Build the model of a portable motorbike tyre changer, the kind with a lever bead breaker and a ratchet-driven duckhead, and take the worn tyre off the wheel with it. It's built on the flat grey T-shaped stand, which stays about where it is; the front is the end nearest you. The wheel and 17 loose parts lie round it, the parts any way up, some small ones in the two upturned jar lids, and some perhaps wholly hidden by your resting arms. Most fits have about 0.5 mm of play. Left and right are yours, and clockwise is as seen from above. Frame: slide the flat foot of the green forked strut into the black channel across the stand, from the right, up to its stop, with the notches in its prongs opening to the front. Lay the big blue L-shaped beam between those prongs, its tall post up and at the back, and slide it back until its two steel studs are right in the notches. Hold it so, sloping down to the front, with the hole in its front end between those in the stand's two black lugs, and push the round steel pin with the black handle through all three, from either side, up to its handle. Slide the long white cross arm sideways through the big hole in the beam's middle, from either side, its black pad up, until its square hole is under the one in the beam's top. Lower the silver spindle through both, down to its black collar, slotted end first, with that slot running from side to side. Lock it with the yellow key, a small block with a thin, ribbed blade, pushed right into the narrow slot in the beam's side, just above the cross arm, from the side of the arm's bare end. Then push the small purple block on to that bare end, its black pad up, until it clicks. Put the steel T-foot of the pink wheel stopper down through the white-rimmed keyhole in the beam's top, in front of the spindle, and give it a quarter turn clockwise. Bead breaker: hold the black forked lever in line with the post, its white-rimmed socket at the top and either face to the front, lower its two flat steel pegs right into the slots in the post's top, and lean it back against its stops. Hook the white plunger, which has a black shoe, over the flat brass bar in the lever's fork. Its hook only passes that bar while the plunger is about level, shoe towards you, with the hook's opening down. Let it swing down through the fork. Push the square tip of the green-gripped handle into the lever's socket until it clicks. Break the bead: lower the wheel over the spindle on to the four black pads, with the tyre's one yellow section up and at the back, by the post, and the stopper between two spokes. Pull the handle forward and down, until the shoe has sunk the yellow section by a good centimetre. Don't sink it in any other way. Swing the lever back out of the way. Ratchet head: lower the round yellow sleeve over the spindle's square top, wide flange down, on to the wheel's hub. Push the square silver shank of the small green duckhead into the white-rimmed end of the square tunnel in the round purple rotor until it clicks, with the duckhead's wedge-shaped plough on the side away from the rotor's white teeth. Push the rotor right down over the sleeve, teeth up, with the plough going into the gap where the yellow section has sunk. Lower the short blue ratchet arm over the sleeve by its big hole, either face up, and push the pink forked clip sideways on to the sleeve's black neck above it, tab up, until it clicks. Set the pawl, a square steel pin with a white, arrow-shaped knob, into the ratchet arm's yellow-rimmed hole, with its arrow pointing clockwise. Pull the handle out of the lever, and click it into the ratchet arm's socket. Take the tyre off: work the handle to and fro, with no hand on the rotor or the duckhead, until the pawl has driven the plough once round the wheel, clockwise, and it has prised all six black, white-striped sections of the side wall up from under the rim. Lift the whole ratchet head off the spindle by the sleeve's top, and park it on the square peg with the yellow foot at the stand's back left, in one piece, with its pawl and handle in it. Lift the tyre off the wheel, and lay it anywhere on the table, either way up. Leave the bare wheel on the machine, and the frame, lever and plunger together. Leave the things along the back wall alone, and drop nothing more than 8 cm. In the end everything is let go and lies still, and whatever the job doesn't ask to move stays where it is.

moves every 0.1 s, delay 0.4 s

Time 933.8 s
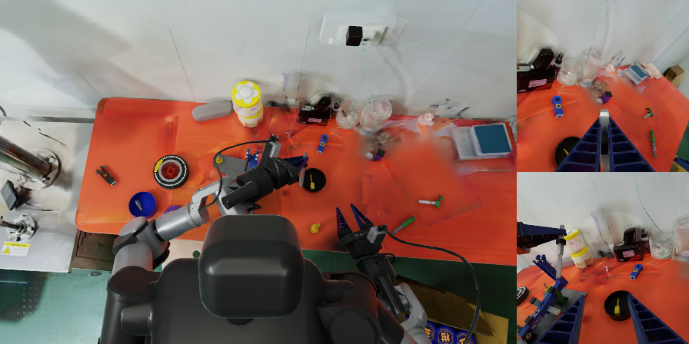C572 R564761310469507595591532527049e593705195 L537748343578527556561450439010e423740278

R467501510504496507500e484521512
R487500504501498503500e494508505
R497500501
hold
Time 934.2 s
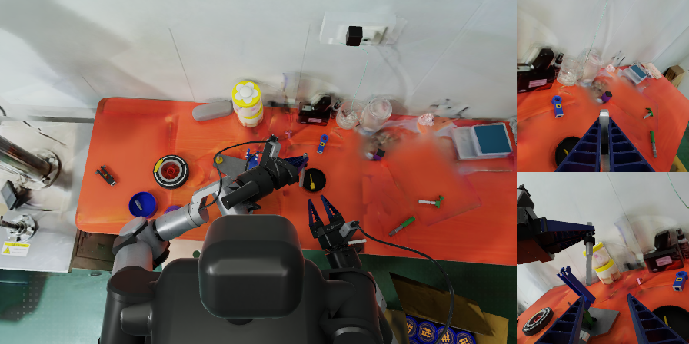C572 R543764317465488593582544537049e580728199 L537748343578527556561450439010e423740278

hold
hold
R499499505500500500470
R498498509500500500470
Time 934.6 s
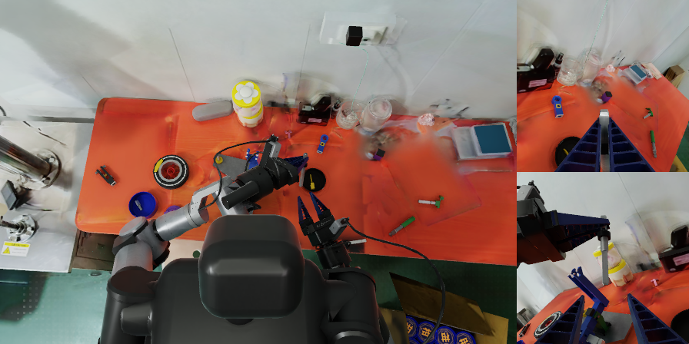C572 R537764319463485592579547540049e576732201 L537748343578527556561450439010e423740278

R497496511500500500483
R497496508
R497496508
R498497508
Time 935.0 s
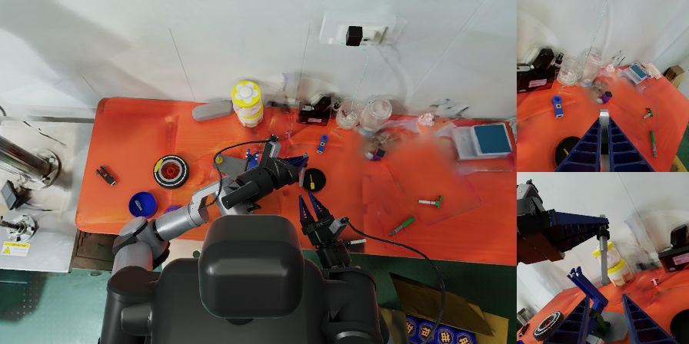C572 R537765320463485592579547540030e576732202 L537748343578527556561450439010e423740278

R498497508
R498498507
R498498506
R498498505
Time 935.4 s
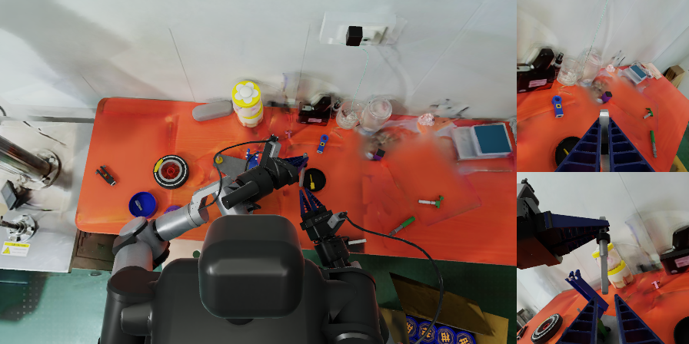C572 R536764323463485592579546539021e576734204 L537748343578527556561450439010e423740278

R498498504
R498498504
R498498504
R497498505
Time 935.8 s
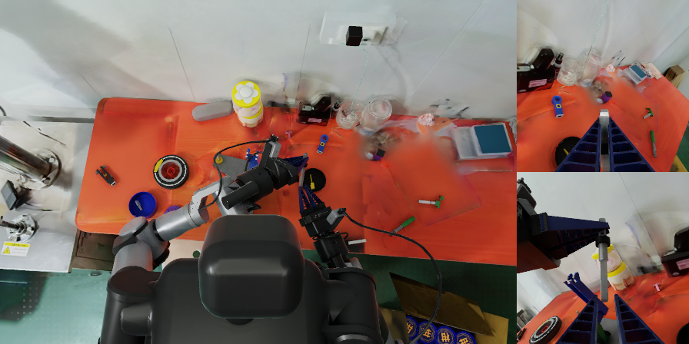C572 R535763326463485592579546540021e576735205 L537748343578527556561450439010e423740278

R497498505
R497499505
R497499505
R498499505
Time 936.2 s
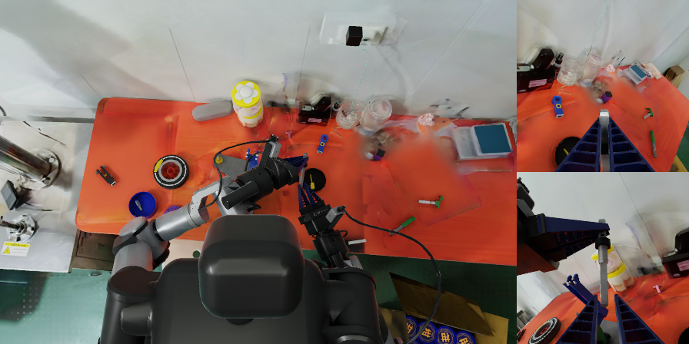C572 R534763327463485592579546539021e576736206 L537748343578527556561450439010e423740278

R498499505
R498499505
R498499503
hold
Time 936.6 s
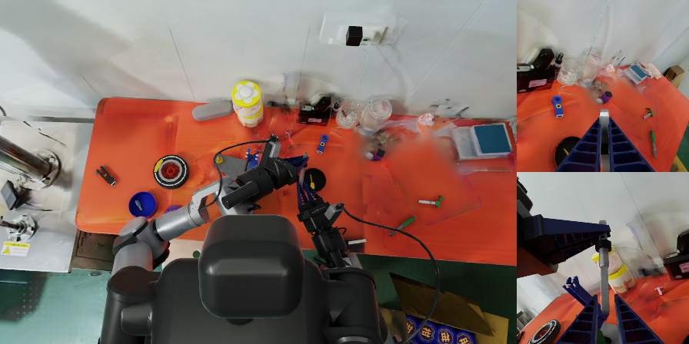C572 R534762329463485592579546540021e576737207 L537748343578527556561450439010e423740278

hold
hold
R499500500500500500480
R499500500500500500479
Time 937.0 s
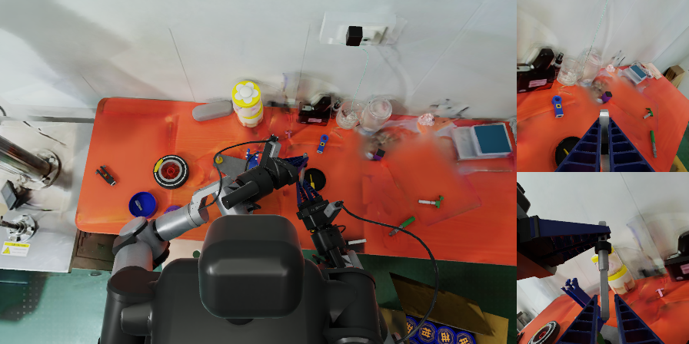C572 R533762331463485592579546540021e576737208 L537748343578527556561450439010e423740278

R500500500500500500492
R500500500500500500493
R500500500500500500493
R500500500500500500493
hold
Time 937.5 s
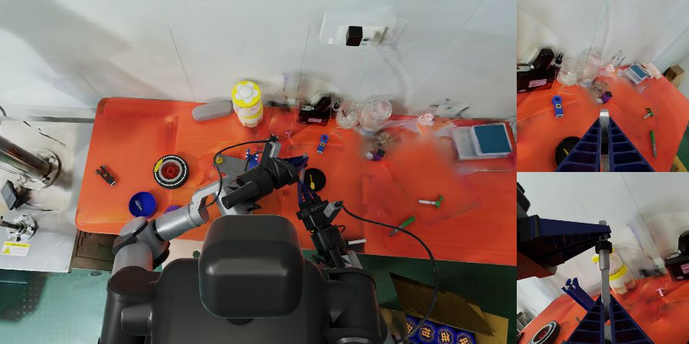C572 R533762331463485592579547539008e575737208 L537748343578527556561450439010e423740278

hold
hold
hold
L500500500500500500514
L500500500500500500511
L500500500500500500508
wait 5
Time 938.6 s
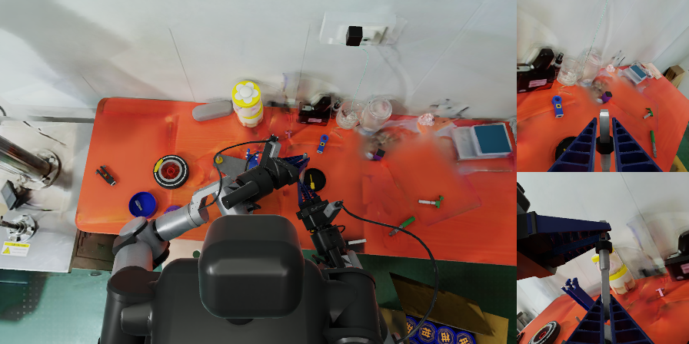C572 R533762331463485592579547539008e575737208 L537748343578527556561450439019e423740277

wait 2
L489495492500500500531
L477491484500500500531
L483493487500500499519
L483490489
L476486489
L475485490
L469478489
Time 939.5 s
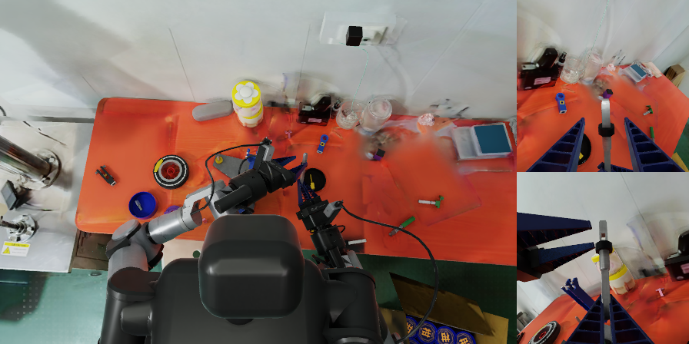C572 R533762331463485592579547539008e575737208 L532746340578527556561450439048e418740275

L460471488
L474479493
L493492497
hold
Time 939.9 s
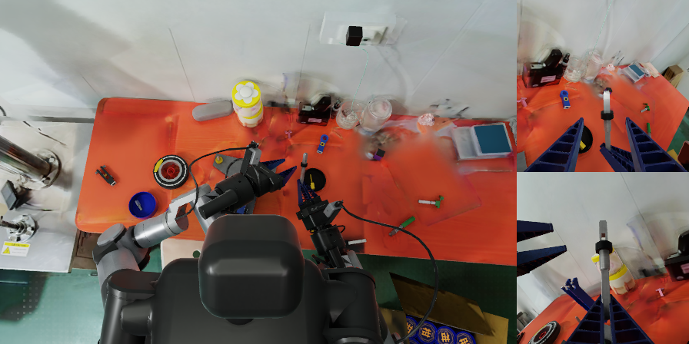C572 R533762331463485592579547539008e575737208 L522741336578527556561450439049e409738272

hold
hold
hold
L497499503500499500500e499500499
